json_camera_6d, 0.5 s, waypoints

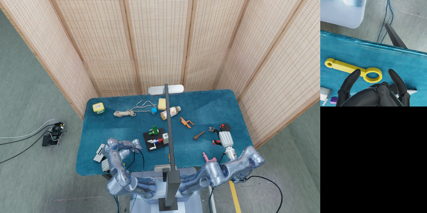R 385 213 1299, -72 6 69, -6 -100 2, 49, tips -35 94 119, -52 131 136, -52 87 95, -55 85 65, -70 83 53. L -361 445 1351, -6 31 95, -96 25 -15, 51, tips 25 94 124, 45 132 140, 38 76 82, 48 74 63, 62 70 51. Camera 1406, -1 -54 -84
{"right": {"position": [0.385, 0.213, 1.299], "rotation": [-0.687, 0.023, -0.726, -0.059, -0.998, 0.024], "gripper": 0.049, "thumb": [-0.035, 0.094, 0.119], "index": [-0.052, 0.131, 0.136], "middle": [-0.052, 0.087, 0.095], "ring": [-0.055, 0.085, 0.065], "little": [-0.070, 0.083, 0.053]}, "left": {"position": [-0.361, 0.445, 1.351], "rotation": [0.287, 0.915, -0.285, -0.956, 0.254, -0.146], "gripper": 0.051, "thumb": [0.025, 0.094, 0.124], "index": [0.045, 0.132, 0.140], "middle": [0.038, 0.076, 0.082], "ring": [0.048, 0.074, 0.063], "little": [0.062, 0.070, 0.051]}}

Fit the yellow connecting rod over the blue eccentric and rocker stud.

{"right": {"position": [0.385, 0.213, 1.299], "rotation": [-0.687, 0.023, -0.727, -0.057, -0.998, 0.023], "gripper": 0.054, "thumb": [-0.035, 0.095, 0.119], "index": [-0.052, 0.131, 0.136], "middle": [-0.052, 0.087, 0.095], "ring": [-0.055, 0.085, 0.065], "little": [-0.070, 0.083, 0.053]}, "left": {"position": [-0.364, 0.426, 1.349], "rotation": [-0.238, 0.949, -0.207, -0.959, -0.197, 0.203], "gripper": 0.040, "thumb": [0.024, 0.096, 0.122], "index": [0.045, 0.127, 0.140], "middle": [0.038, 0.076, 0.082], "ring": [0.048, 0.074, 0.063], "little": [0.062, 0.070, 0.051]}}
